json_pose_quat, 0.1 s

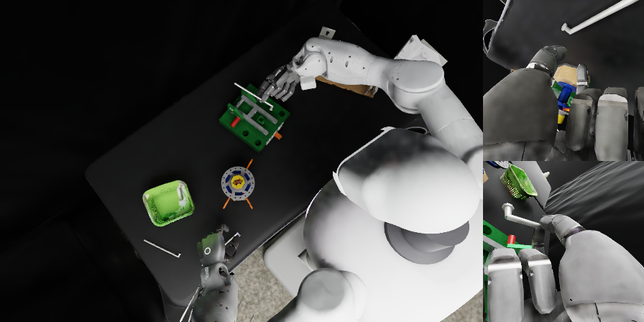R 518 -26 191, -33 95 1, -29 -11 95, 3, tips -37 -90 189, -36 -100 190, -22 -78 94, -2 -80 88, 17 -86 79. L 231 311 50, 4 -41 -91, 100 9 0, 26, tips -51 79 190, -50 114 190, -27 82 91, -7 83 86, 12 89 76. Camera 222 258 1208, 16 -11 -98, -59 -81 -1
{"right": {"position": [0.518, -0.026, 0.191], "rotation": [0.004, 0.225, -0.666, -0.711], "gripper": 0.003, "thumb": [-0.037, -0.090, 0.189], "index": [-0.036, -0.100, 0.190], "middle": [-0.022, -0.078, 0.094], "ring": [-0.002, -0.080, 0.088], "little": [0.017, -0.086, 0.079]}, "left": {"position": [0.231, 0.311, 0.050], "rotation": [0.154, 0.658, 0.723, -0.142], "gripper": 0.026, "thumb": [-0.051, 0.079, 0.190], "index": [-0.050, 0.114, 0.190], "middle": [-0.027, 0.082, 0.091], "ring": [-0.007, 0.083, 0.086], "little": [0.012, 0.089, 0.076]}}

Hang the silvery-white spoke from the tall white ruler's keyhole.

{"right": {"position": [0.531, -0.041, 0.220], "rotation": [-0.029, 0.168, -0.587, -0.791], "gripper": 0.000}, "left": {"gripper": 0.028, "index": [-0.050, 0.113, 0.190]}}
